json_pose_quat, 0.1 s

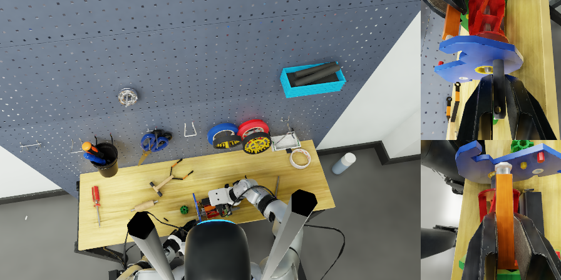R 250 -18 70, -16 62 -76, 97 22 -2, 13. L 202 59 34, 70 -62 -35, -53 -12 -84, 10. Camera 6 17 1128, 43 -3 -90, -4 -100 1
{"right": {"position": [0.250, -0.018, 0.070], "rotation": [0.275, -0.589, -0.731, -0.205], "gripper": 0.013}, "left": {"position": [0.202, 0.059, 0.034], "rotation": [0.111, -0.501, 0.652, -0.558], "gripper": 0.010}}

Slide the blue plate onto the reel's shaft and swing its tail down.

{"right": {"gripper": 0.000}, "left": {"position": [0.203, 0.054, 0.034], "rotation": [0.111, -0.500, 0.654, -0.557], "gripper": 0.000}}
